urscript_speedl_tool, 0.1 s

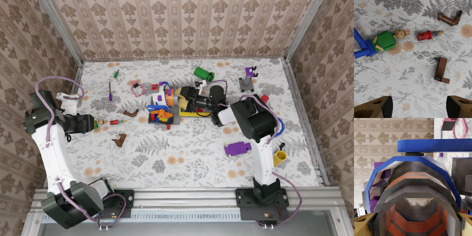R -22 832 572, -96 3 29, 3 100 0, 64. L -372 730 391, 9 87 48, 99 -11 1, 47. Camera 948, -3 87 49, 100 3 0

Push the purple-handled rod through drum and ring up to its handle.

speedl(in_tool([-0.004, -0.002, 0.012, 0.00, 0.00, 0.00]), a=5) # right
rq_move(191) # right
speedl(in_tool([0.000, 0.000, 0.000, 0.00, 0.00, 0.00]), a=5) # left
rq_move(125) # left
